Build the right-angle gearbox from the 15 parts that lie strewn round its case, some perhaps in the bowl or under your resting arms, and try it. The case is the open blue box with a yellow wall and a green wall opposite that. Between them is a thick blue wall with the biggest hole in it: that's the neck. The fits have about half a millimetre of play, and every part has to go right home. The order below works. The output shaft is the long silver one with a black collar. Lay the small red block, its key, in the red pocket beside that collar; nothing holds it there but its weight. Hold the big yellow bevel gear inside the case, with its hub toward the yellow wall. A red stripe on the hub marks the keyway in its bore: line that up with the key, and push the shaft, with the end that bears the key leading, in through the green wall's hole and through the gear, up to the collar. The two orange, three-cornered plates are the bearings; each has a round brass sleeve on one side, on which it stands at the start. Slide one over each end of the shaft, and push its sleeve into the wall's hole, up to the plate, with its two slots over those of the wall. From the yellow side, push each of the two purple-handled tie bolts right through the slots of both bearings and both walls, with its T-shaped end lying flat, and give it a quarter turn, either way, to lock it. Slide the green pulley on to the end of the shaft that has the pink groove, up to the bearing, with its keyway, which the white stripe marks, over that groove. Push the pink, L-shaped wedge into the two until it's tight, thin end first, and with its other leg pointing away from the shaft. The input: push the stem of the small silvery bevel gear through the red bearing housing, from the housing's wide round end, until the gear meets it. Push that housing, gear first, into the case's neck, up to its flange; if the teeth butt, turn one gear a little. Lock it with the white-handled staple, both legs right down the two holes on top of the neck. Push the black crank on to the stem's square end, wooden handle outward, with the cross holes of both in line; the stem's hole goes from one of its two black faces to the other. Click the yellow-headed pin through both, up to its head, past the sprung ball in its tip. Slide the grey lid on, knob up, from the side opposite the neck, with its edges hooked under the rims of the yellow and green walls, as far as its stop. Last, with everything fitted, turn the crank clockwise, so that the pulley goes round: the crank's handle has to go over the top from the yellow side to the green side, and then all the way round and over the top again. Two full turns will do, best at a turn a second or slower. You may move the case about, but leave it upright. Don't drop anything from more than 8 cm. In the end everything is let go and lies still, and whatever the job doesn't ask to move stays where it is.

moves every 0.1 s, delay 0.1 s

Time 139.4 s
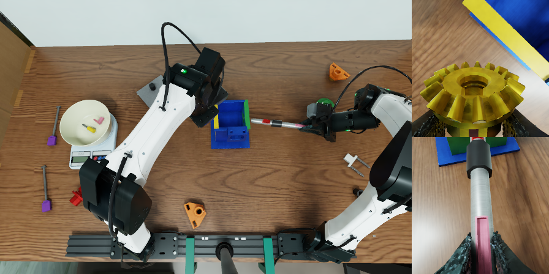C571 R571679321423562515518499598016 L492658325500598522560517422034

R494495501502501504490 L553483513500550500490
R494495500502500504490 L546495512498543500490
R494494500502500504490 L539506510496536501490
R494495501502500504490 L527508508495524501490
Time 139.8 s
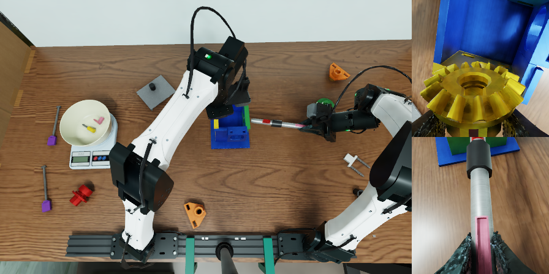C571 R571679321423562515518499598016 L505657327504599514520513403034

R494495501502501504490 L519505507495515501490
R494495501502501504490 L513496506498509499490
R494494500502500504490 L513492508501506496490
R494494500502500504490 L512490506503504495490
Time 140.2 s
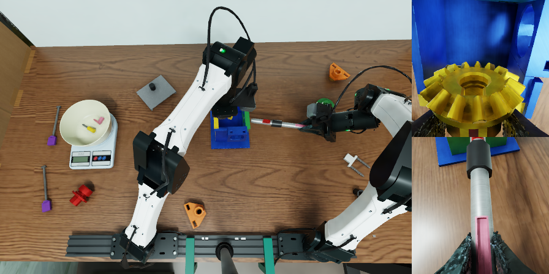C571 R571679321423562515518499598016 L508662328499600504505504400034

R494495501502500504490 L511491505503503495490
R494495501502501504490 L510492505502503496490
R494495501502501504490 L510492504502503496490
R494495500502500504490 L510493505503503496490
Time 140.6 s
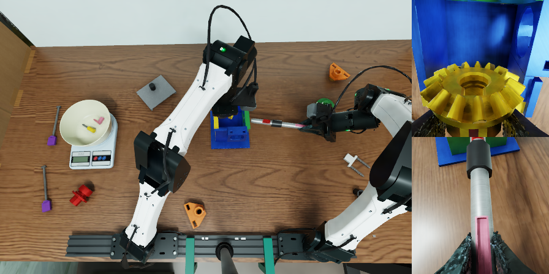C571 R571679321423562515518499598016 L508661328500600504505504400034

R494494500502500504490 L510493505503502496490
R494495501502500504490 L509493504502502496490
R494495501502501504490 L509493504502502496490
R494495501502501504490 L510493505503502496490
R494495500502500504490 L510493505503502496490
R494494500502500504490 L510493505503502496490
R494495500502500504490 L510493504502502496490
R494495501502501504490 L510493504502502496490
R494495501502501504490 L509495503502502496490
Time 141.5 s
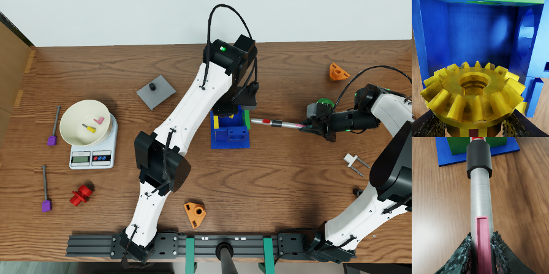C571 R571679321423562515518499598016 L509661329500600505504505400034

R494495500502500504490 L507496502501502497490
R494494500502500504490 L506496501501502497490
R494494500502500504490 L506496502501502497490
R494495501502501504490 L506497501501502498490
R494495501502501504490 L506496501501502498490
R494495500502500504490 L506496502501502498490
R494495500502500504490 L506496502501502497490
R494495501502500504490 L506496502502502497490
R494495501502501504490 L506496502501502497490
R494495501502501504490 L505497501
R494494500502500504490 L505496501
R494494500502500504490 L507500501500502497490
R494495501502500504490 L508504500498503496490
R494495501502501504490 L509512497496503495490
